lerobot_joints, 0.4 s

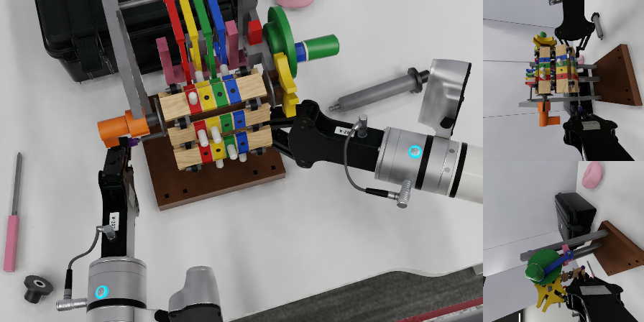R joints 15 117 -115 -31 152 58 -41, 375 -26 157, 54 82 -16, -29 0 -96, 9. L joints -4 -116 155 56 107 -55 304, 391 128 147, 97 -20 -17, -17 0 -99, 9. Camera 110 69 822, 32 -9 -94, -27 -96 0
{"right_j1.pos": 15.4, "right_j2.pos": 117.3, "right_j3.pos": -115.1, "right_j4.pos": -30.9, "right_j5.pos": 152.4, "right_j6.pos": 58.4, "right_j7.pos": -41.0, "right_grip.pos": 15, "left_j1.pos": -3.8, "left_j2.pos": -116.2, "left_j3.pos": 154.9, "left_j4.pos": 55.8, "left_j5.pos": 107.5, "left_j6.pos": -54.7, "left_j7.pos": 304.1, "left_grip.pos": 15}

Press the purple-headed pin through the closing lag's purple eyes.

{"right_j1.pos": 15.4, "right_j2.pos": 117.3, "right_j3.pos": -115.1, "right_j4.pos": -30.9, "right_j5.pos": 152.4, "right_j6.pos": 58.4, "right_j7.pos": -41.0, "right_grip.pos": 0, "left_j1.pos": -3.7, "left_j2.pos": -117.2, "left_j3.pos": 154.8, "left_j4.pos": 55.6, "left_j5.pos": 107.2, "left_j6.pos": -54.5, "left_j7.pos": 305.0, "left_grip.pos": 0}
